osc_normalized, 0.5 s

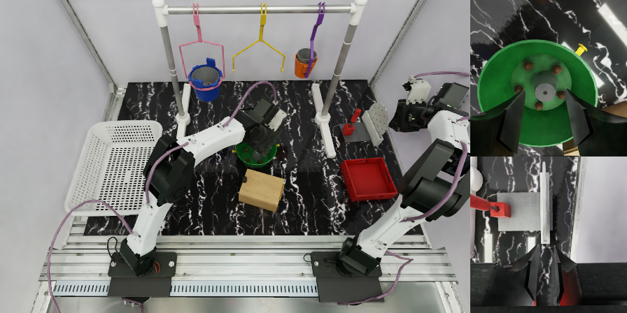R 431 -517 137, 72 7 -69, 10 -100 1, 20. L 388 -64 65, 39 -35 -85, -68 -73 -1, 52. Camera -119 10 850, 51 2 -86, 0 -100 -2

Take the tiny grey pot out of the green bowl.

[-0.001, -0.003, -0.002, 0.000, 0.000, 0.000, 0.52, 0.003, -0.001, 0.004, -0.002, -0.001, -0.010, -0.23]
